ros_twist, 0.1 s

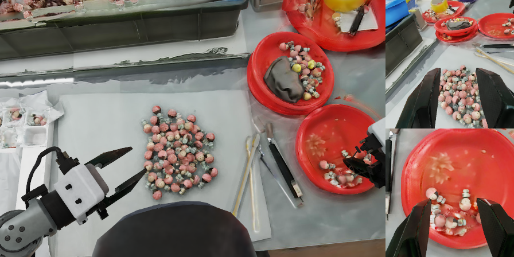R 176 -325 85, 48 18 -86, 30 -95 -3, 42. L 208 66 194, 45 -84 -31, -89 -41 -18, 33. Camera 98 -4 675, 29 -5 -95, -17 -99 0

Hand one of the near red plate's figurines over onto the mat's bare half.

right_twist: {linear: {x: 0.002, y: -0.009, z: -0.018}, angular: {x: -0.01, y: 0.06, z: 0.00}}
right_gripper: {position: 0.042}
left_twist: {linear: {x: 0.007, y: -0.047, z: 0.011}, angular: {x: 0.02, y: 0.00, z: -0.17}}
left_gripper: {position: 0.032}
